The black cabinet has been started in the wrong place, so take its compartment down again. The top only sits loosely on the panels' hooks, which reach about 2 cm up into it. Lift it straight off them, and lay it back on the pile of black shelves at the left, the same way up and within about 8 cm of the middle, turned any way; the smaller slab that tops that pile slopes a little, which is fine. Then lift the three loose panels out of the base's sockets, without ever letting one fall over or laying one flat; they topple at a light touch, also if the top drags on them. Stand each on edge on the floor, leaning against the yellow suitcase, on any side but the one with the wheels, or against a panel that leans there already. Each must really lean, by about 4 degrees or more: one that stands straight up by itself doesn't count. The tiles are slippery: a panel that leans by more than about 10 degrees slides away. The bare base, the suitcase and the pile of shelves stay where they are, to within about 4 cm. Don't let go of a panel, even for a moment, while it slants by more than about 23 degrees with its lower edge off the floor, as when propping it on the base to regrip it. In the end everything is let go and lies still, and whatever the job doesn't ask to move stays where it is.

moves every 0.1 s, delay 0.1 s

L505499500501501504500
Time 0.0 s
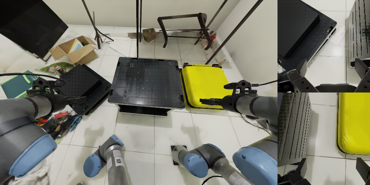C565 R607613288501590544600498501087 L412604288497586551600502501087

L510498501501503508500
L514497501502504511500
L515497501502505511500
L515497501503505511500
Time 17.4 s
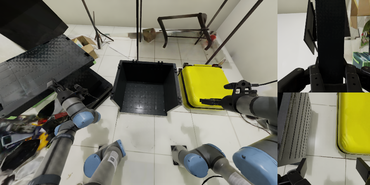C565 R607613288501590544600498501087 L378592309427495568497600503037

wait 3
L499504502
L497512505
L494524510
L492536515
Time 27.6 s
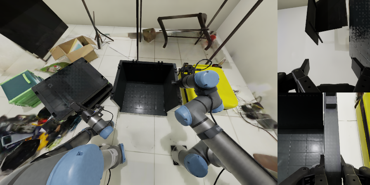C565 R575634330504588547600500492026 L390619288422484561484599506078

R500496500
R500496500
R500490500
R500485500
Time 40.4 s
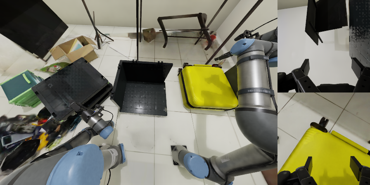C565 R649613385480589541583494555070 L390619288422484561484599506078

R337502533498468502500
R354502528499471501500
R359502511499472501500
R344502498498469502500
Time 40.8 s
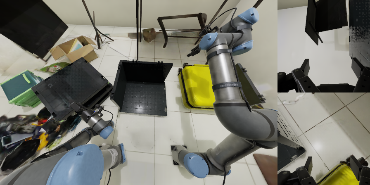C565 R604614392467589531562496578070 L390619288422484561484599506078

R362500497498473502500
R379502486498476502500
R378501476499476502500
R393501479499479501500
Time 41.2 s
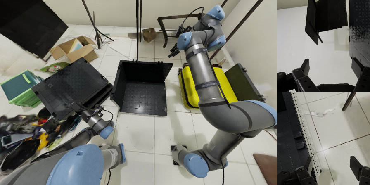C565 R548613388456589514529499596070 L390619288422484561484599506078

R418502477499484501500
R432501478499486501500
R431501476499486501500
R472501490500494500500
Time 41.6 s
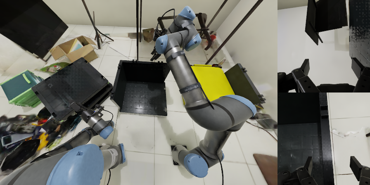C565 R520613379453588504509500600070 L390619288422484561484599506078

R493502498
hold
hold
hold
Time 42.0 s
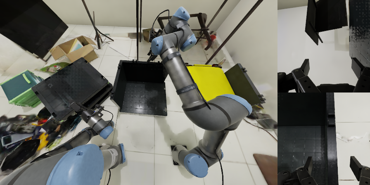C565 R518614378453588504508500600070 L390619288422484561484599506078

R500513502
R500541506
R501566507
R502561505
R502532501
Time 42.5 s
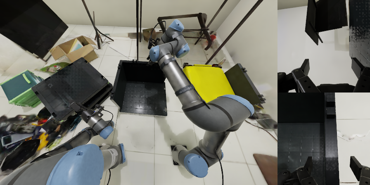C565 R518633380454588504508500600070 L390619288422484561484599506078

R501508500
hold
hold
hold
R501499500500500500460
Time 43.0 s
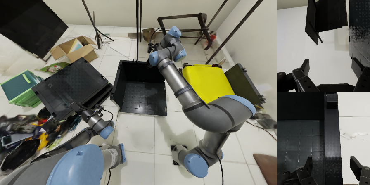C565 R518634380453588504508500600070 L390619288422484561484599506078

R501499500500500500460
R501499500500500500460
R500499501500500500460
R500499500500500500461
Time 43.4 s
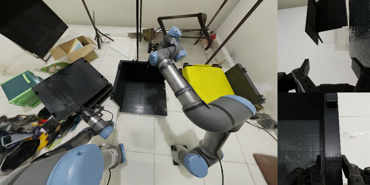C565 R519634380453588504508500600028 L390619288422484561484599506078

R500499500500500500471
R500500500500500500474
R500500500500500500474
R500499500500500500474
R500498500
R500497500
R500496501
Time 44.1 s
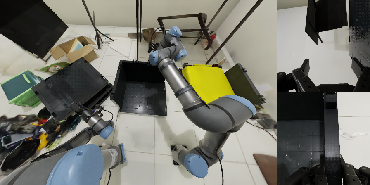C565 R519633380453588504508500600026 L390619288422484561484599506078

R500491501
R500487501
R500488500
R502489497
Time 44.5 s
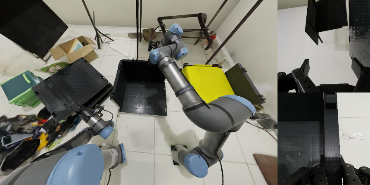C565 R519630380453588504508500600026 L390619288422484561484599506078

R505490494
R507486492
R508486491
R507486491
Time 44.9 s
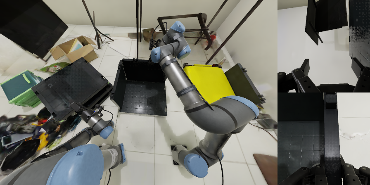C565 R521626378454588504508500600026 L390619288422484561484599506078

R507486491
R506489493
R503493496
R501497499
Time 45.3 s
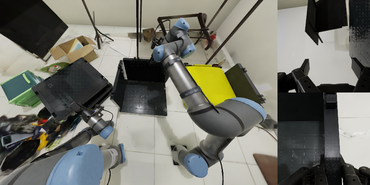C565 R523623376454588504508500600026 L390619288422484561484599506078

hold
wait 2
R502496496
R507488486
R515477470499499500490
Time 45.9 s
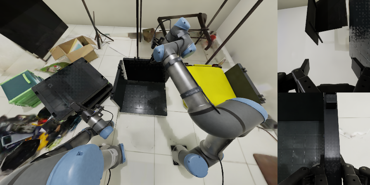C565 R523621374453588504508500600026 L390619288422484561484599506078

R523467454
R530461438499498500490
R536458424499498500490
R541458411499497500490
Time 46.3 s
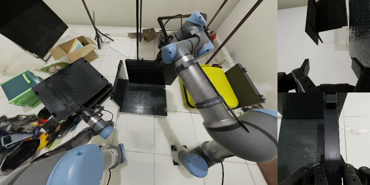C565 R534608353453588502506501600026 L390619288422484561484599506078

R544462400499497500490
R546470391499496500490
R547479386498497500490
R547490385498497500490
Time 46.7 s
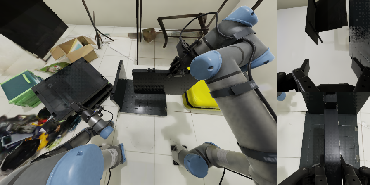C565 R551596315453589498502503600026 L390619288422484561484599506078

R544500387499497500490
R540510393499496500490
R536518401499497500490
R532523412499498500490
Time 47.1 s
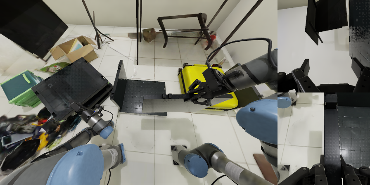C565 R566598275454588495498505600026 L390619288422484561484599506078

R526526424499498500490
R520524439
R514521456499498500490
R509513474
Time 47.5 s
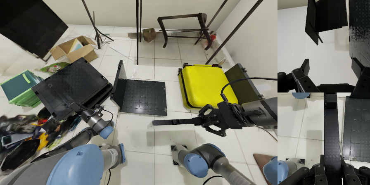C565 R575607250454588493496505600026 L390619288422484561484599506078

R504507489
R501502497
hold
hold
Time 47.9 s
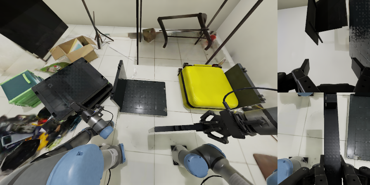C565 R576608248454588493495506600026 L390619288422484561484599506078

hold
R502501504
R509501513500501499490
R519502526
R532503538500502497490
R546507546500503497490
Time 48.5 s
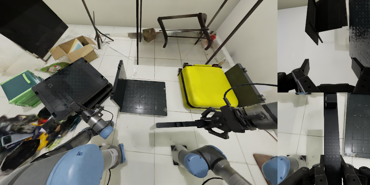C565 R581609255455589493496506600026 L390619288422484561484599506078

R561510550499503497490
R575515549498503498490
R588520544498503499490
R597525535498503500490
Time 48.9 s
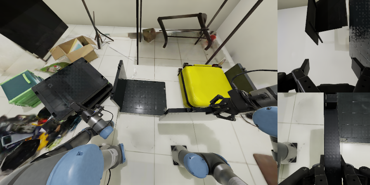C565 R607614273457590494500507600026 L390619288422484561484599506078

R602529524498502501490
R601531512498502502490
R594531501498502503490
R581528493499502503490
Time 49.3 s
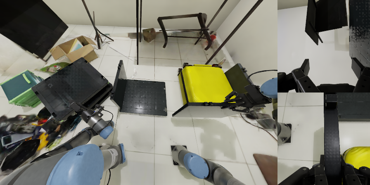C565 R647626279455589493503510599026 L390619288422484561484599506078

R562523490499501503490
R539515492
R517507496
R504502499
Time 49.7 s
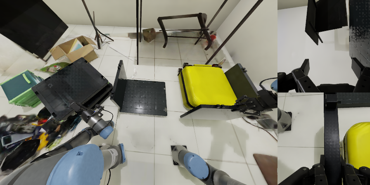C565 R660631277453588493504510599026 L390619288422484561484599506078

hold
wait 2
R502510515
R503527544
R502535556
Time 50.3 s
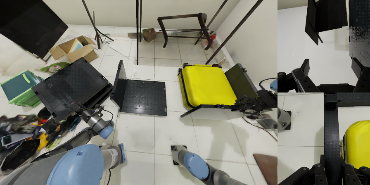C565 R661635283453588493504511599026 L390619288422484561484599506078

R500523537
R499507511
hold
hold
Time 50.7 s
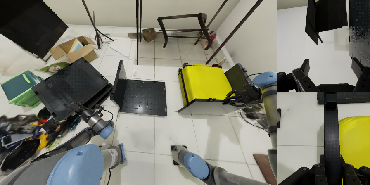C565 R661641292453588492504511599026 L390619288422484561484599506078

hold
R500499500501500500540
R500499500501500500540
R500500500500500500540
R500501499499500500536
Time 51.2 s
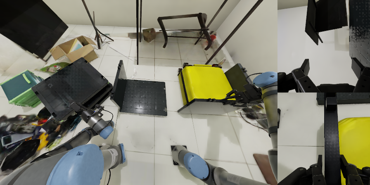C565 R661640292453588493504510599046 L390619288422484561484599506078

R501501500500500500524
R500501501500500500511
R500501500
hold
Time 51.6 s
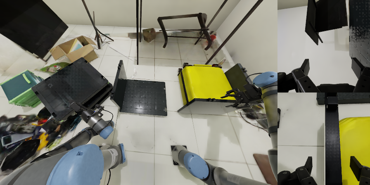C565 R661640292453588493504510599070 L390619288422484561484599506078

hold
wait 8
R501486503
R502457507
R501431509
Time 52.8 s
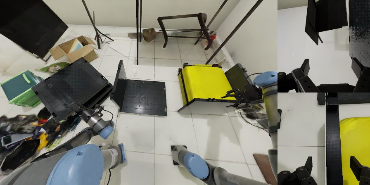C565 R661631293453588493504511599070 L390619288422484561484599506078

R499437506
R499467502
R499491501
hold
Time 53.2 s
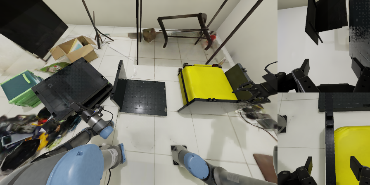C565 R661619294453588493504511599070 L390619288422484561484599506078

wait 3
R499500501
R496500504500501499500
R491500509499502498500
R484500514499504496500
R479501517498505495500
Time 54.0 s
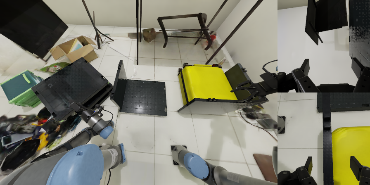C565 R658619297454589493507511599070 L390619288422484561484599506078

R473501520498506494500
R468501523498507493500
R463500525499508493500
R459499526499510493500
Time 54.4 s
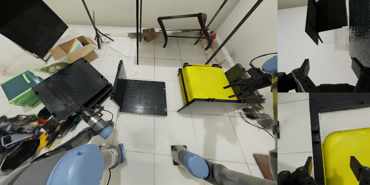C565 R647620305462592495516512598070 L390619288422484561484599506078

R455499526500511493500
R450499526501511493500
R446498525502512494500
R443497524502513495500
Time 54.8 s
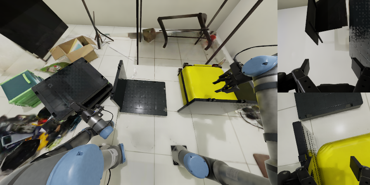C565 R629619315469595501531509595070 L390619288422484561484599506078

R441496521503514496500
R439495518503513497500
R438494515504513499500
R437494512504514500500
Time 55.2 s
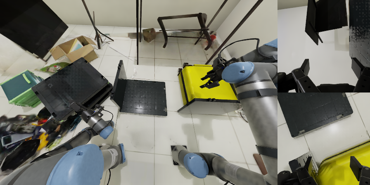C565 R607618322474596509547504588070 L390619288422484561484599506078

R438494509505514502500
R439493505505513503500
R442493502504512504500
R445493499504512504500
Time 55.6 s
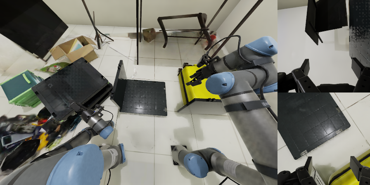C565 R584615325473594520561501579070 L390619288422484561484599506078

R450493498503511505500
R454493496503510506500
R460494495502508506500
R466495494502507505500
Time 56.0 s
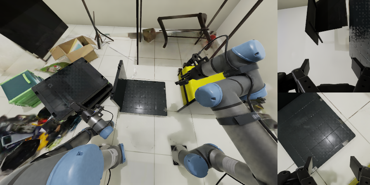C565 R566613323469591527571503570070 L390619288422484561484599506078

R473496494501505504500
R480497495501504503500
R488498497501503502500
R496499499
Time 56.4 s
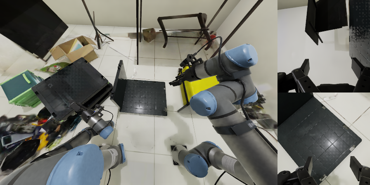C565 R558611322467590530575506566070 L390619288422484561484599506078

hold
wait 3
R499500501
R493499506498502499500
R484497512497505499500
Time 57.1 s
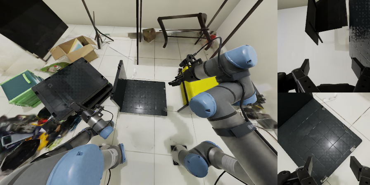C565 R557611322467590530576506565070 L390619288422484561484599506078

R474496519496508498500
R465496523496510497500
R456497527496512497500
R447497529496514496500
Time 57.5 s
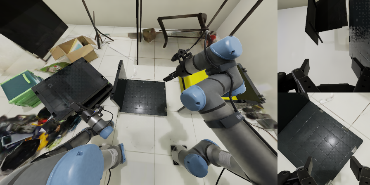C565 R546610330474592529583506555070 L390619288422484561484599506078

R440498529496516496500
R432499528497517496500
R427501525499518496500
R421502521500518496500
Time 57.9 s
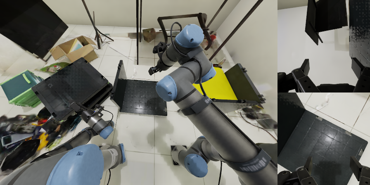C565 R522609340485594530593504536070 L390619288422484561484599506078

R418504517501518497500
R416506512503517498500
R417507506504517498500
R420508501505516498500
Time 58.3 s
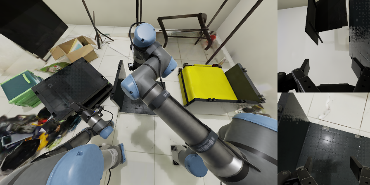C565 R492610345495593535599500514070 L390619288422484561484599506078

R425509497505514499500
R431509494506512500500
R440508491506510501500
R451507491505509501500
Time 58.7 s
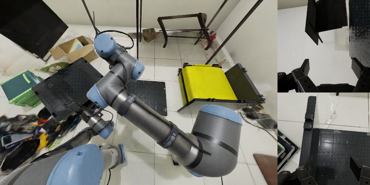C565 R464613343502590543600499496070 L390619288422484561484599506078

R463506492503506501500
R477504495502504500500
R490503497
R497501499
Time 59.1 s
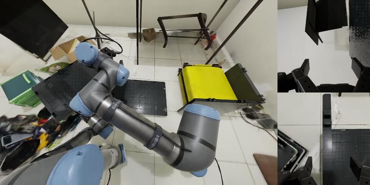C565 R457615341504589545600500491070 L390619288422484561484599506078

hold
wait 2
R498513500
R496540501
R497563500
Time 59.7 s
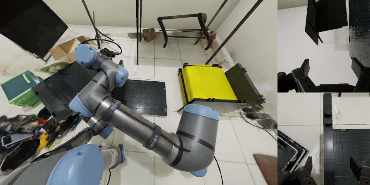C565 R456620341504589545600500491070 L390619288422484561484599506078

R499556499
R501529499
R501506500
R500498500
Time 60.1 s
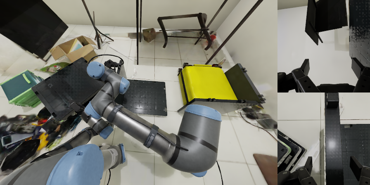C565 R455635341504589545600500491070 L390619288422484561484599506078

hold
hold
R501499500500500500460
R500499500500500500460
R500499500500500500460
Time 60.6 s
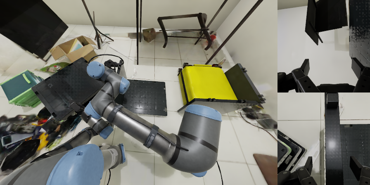C565 R456634341504589545600500491054 L390619288422484561484599506078

R500499500500500500460
R500500500500500500461
R500499500500500500471
R500499500500500500474
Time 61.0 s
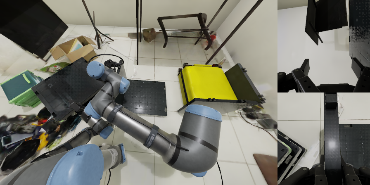C565 R456634341504589545600500491026 L390619288422484561484599506078

R500498500500500500474
R500498500500500501474
R500497500
R500497500
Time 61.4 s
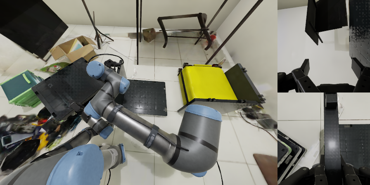C565 R455634341504589545600500492026 L390619288422484561484599506078

R501496500
R501491500
R501485500
R500485501
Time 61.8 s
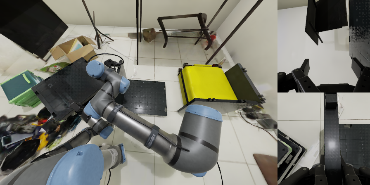C565 R456631341504589545600500492026 L390619288422484561484599506078

R501485501
R503486501
R504484501
R504484500
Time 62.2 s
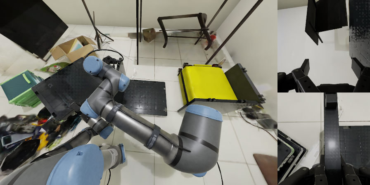C565 R456627341504589545600500492026 L390619288422484561484599506078

R504481500
R504483500
R503489501
R502495501
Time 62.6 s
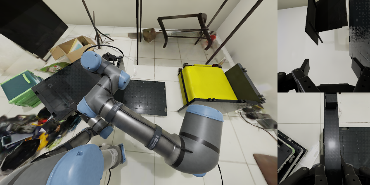C565 R457621341504589545600500492026 L390619288422484561484599506078

R501498500
R501498500
hold
hold
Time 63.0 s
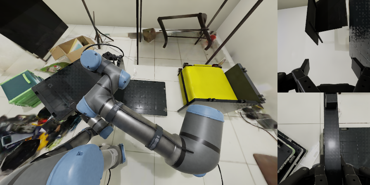C565 R457621341504589545600500492026 L390619288422484561484599506078

hold
R505500504
R520501515499500500490
R544502529497500500490
R569503542495499500490
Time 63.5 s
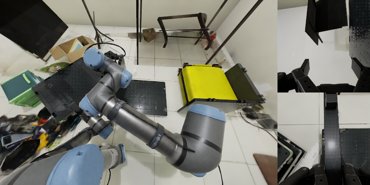C565 R464621346504590544600500491026 L390619288422484561484599506078

R590503550495499501490
R609504554495498501490
R625503552496498502490
R638503547496497503490
